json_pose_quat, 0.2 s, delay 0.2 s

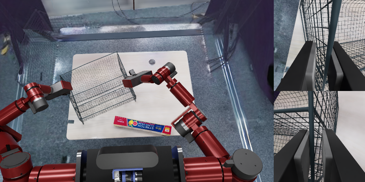R 528 6 154, 38 52 -77, 49 -82 -31, 11. L 450 357 178, 27 -24 -93, 25 -92 31, 11. Camera 6 -28 1291, 36 -1 -93, -4 -100 -1
{"right": {"position": [0.528, 0.006, 0.154], "rotation": [0.225, -0.918, -0.203, -0.257], "gripper": 0.011}, "left": {"position": [0.450, 0.357, 0.178], "rotation": [0.142, 0.972, 0.145, 0.117], "gripper": 0.011}}

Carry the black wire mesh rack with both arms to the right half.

{"right": {"position": [0.528, 0.000, 0.195], "rotation": [0.228, -0.917, -0.203, -0.255], "gripper": 0.000}, "left": {"position": [0.450, 0.351, 0.219], "rotation": [0.141, 0.973, 0.146, 0.114], "gripper": 0.000}}
